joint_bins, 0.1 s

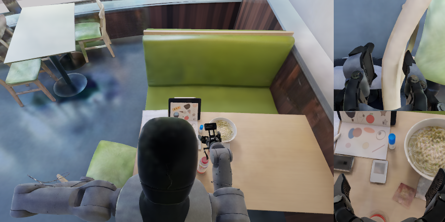R joints -89 -80 94 -126 -77 -4 63, 458 -249 211, 81 11 -58, 14 -99 0, 121. L joints 90 -6 -30 -105 -92 23 42, 104 546 -14, -2 41 -91, 100 -3 -4, 41. Camera -103 -23 1275, 57 4 -82, 5 -100 -1

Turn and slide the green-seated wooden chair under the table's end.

128 128 128 128 128 128 128 255 129 129 129 128 130 126 127 83
